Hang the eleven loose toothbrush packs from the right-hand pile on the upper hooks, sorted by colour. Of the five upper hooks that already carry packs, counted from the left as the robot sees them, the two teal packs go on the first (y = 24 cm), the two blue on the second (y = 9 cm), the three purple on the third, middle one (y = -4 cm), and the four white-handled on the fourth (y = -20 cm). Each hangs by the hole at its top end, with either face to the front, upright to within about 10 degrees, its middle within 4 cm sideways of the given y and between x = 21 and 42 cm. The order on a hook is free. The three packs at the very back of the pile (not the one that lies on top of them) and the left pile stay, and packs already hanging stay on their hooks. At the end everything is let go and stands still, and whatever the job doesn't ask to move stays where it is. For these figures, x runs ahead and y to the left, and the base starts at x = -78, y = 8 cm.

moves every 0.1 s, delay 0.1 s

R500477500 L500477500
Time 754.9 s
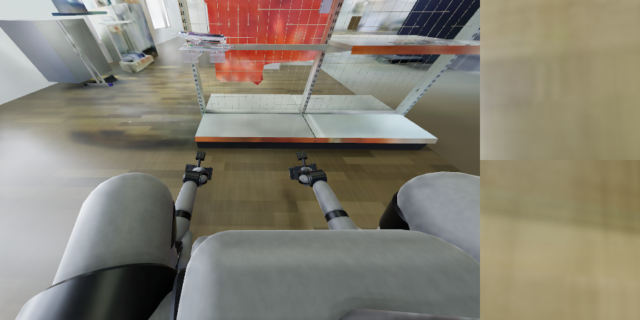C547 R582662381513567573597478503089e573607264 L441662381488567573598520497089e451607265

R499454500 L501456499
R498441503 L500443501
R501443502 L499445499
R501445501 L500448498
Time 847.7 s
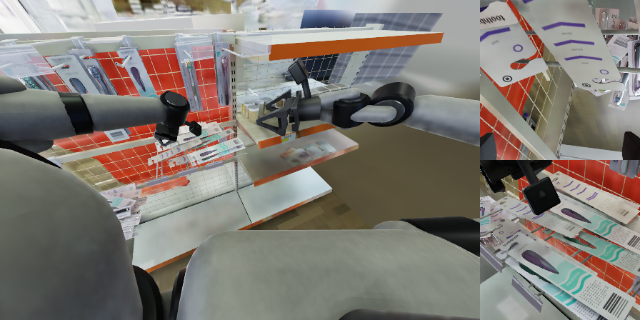C546 R515551344412531536538500593089e620533264 L429587359450586511514521403062e423519276

L516517514496489487500
L515522510494488487500
L515526508493488486500
L515524512494488486500e517512521
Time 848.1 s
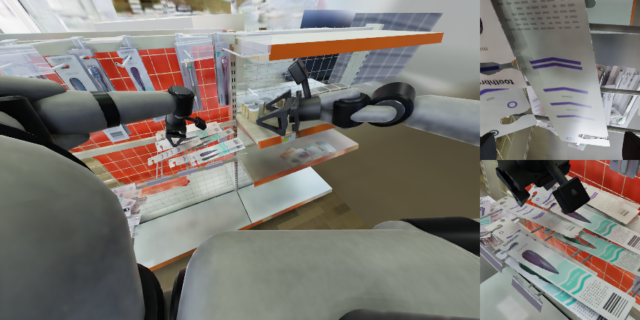C546 R515551344412531536538500593089e620533264 L434593364466594500534512407062e428524285

L514523514495488487500e520510522
L509513521497494492500
L507504525499500496500
L504504520
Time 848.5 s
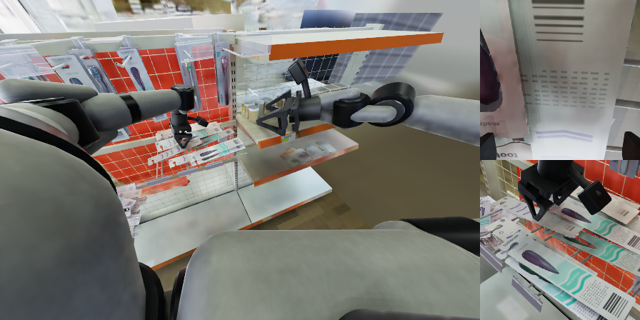C546 R515551344412531536538500593089e620533264 L437600371482598490548500412062e434529293

L502504513499500499500
L502503510e516497509
L501501510e516494508
L502497512
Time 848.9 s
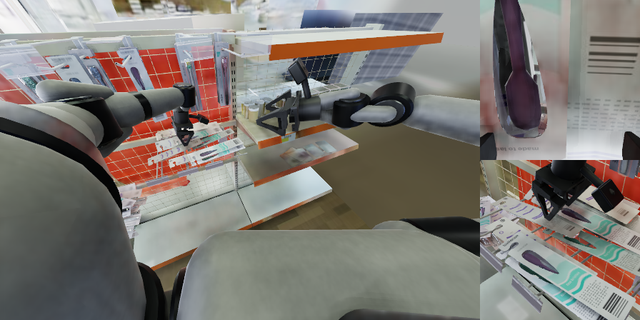C546 R515551344412531536538500593089e620533264 L437602375484598488550497413062e440530297

L502497512
L501498510
L500499509
L500499509e513496506
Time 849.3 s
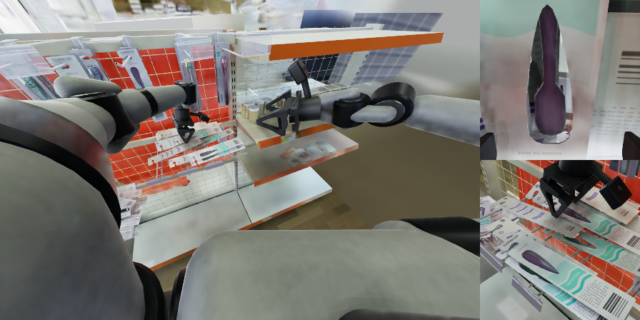C546 R515551344412531536538500593089e620533264 L437601380484598489549499413062e444530300

L502500505e512495504
L503499503
L502497503
L501499502
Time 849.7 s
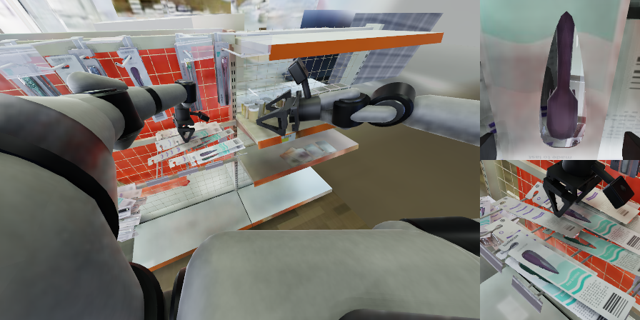C546 R515551344412531536538500593089e620533264 L437601381484598488550498413062e447529301

hold
hold
hold
hold
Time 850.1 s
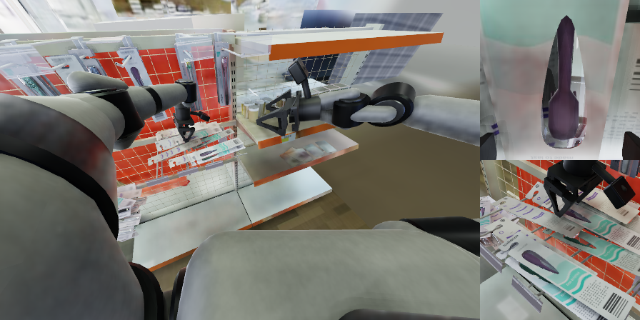C546 R515551344412531536538500593089e620533264 L437601381484598489549498413062e447529301

L499502502502501496500
L498505503503501491500
L494503502502500492500
L493506498500499497500
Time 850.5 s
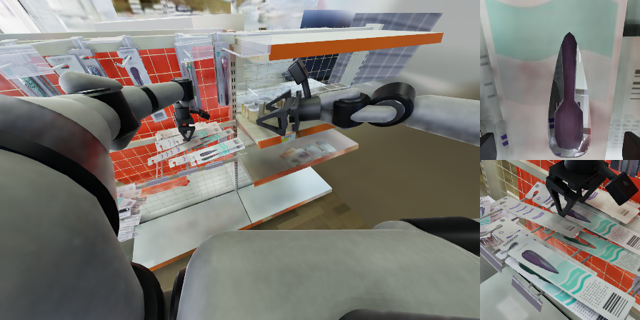C546 R515551344412531536538500593089e620533264 L438601382490599492546497411062e445529300

L498508498
L500507499
L500506499
L500505499e504499501
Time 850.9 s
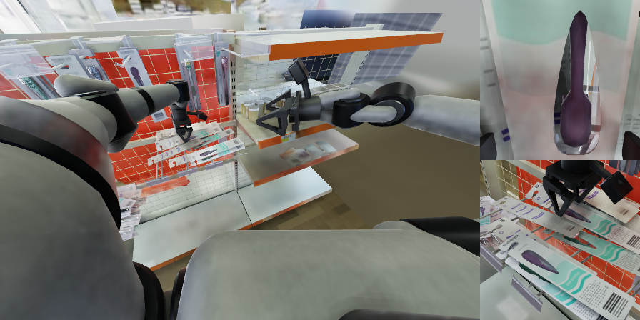C546 R515551344412531536538500593089e620533264 L436603382491599492547497412062e444529300

L500504499e504499501
L500502499
hold
L500502500
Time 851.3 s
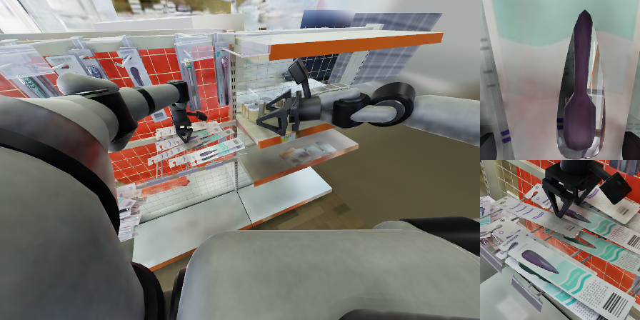C546 R515551344412531536538500593089e620533264 L436603382492599492547497412062e445529300

hold
L501502499
L501502499
hold
L500502498500498501500
L502503496499496502500
L502503497499497502500
L502502499
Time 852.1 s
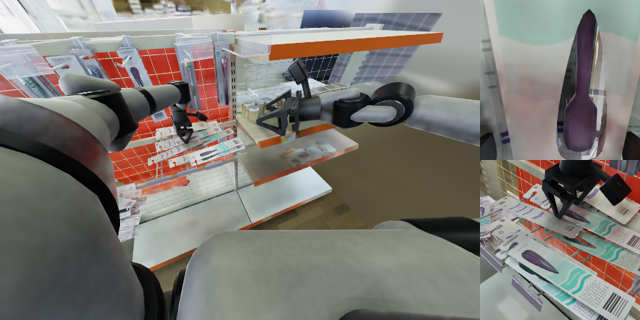C546 R515551344412531536538500593089e620533264 L436604381491599491550497413062e445529300

hold
hold
hold
hold
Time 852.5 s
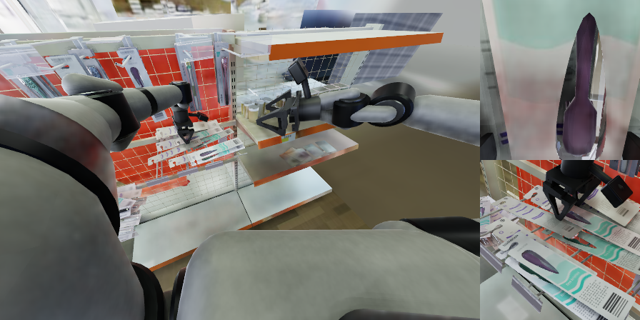C546 R515551344412531536538500593089e620533264 L437604381491599491550497413062e445529300

L500500499500500500495
L500500499500500500495
L499500499500500500490
L500500500500500500492
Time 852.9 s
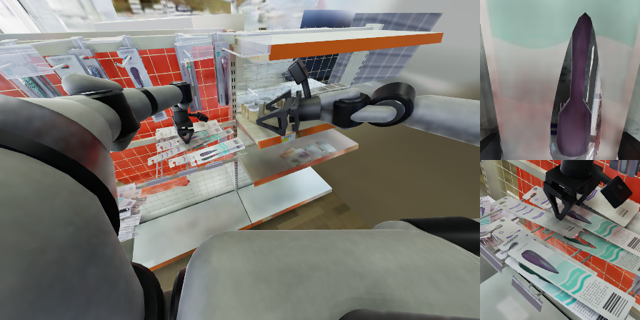C546 R515551344412531536538500593089e620533264 L437604381491599491550497413056e445529300

hold
hold
hold
hold
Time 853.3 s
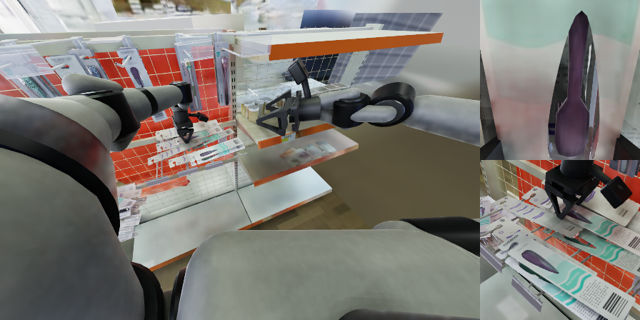C546 R515551344412531536538500593089e620533264 L437604381490599491550497413050e445529300

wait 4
R500498497501499504500 L500495499500500500495
R500495494502497508500 L501490499500500500495
R501493492503497510500 L503488493500500500493
R500494490503496510500 L505486487500499500495
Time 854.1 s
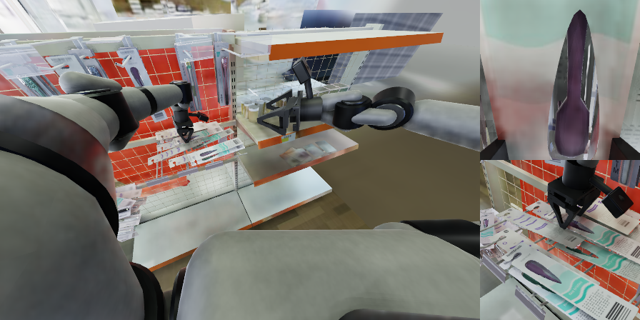C546 R515550343410525535537501593089e620536263 L438603380490599491549497413046e444528300

R499494490504496510500 L506485480
R500494490504496510500 L507482477
R500495489503496510500 L505482482506502503506
R500495490503496510500 L503484488510504506500
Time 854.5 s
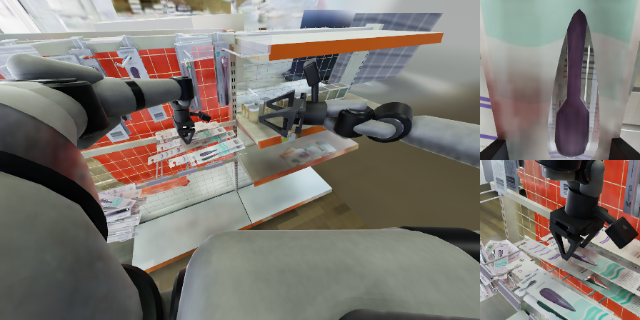C546 R515547340406510532532502595089e622541259 L442598372491599490549496413046e439522294

R499495490503496510500 L498488496512506508500
R500495490504496510500 L495491503514507510500
R500494489504496510500 L493488505514508512500
R500494489503496510500 L493485503513509512500
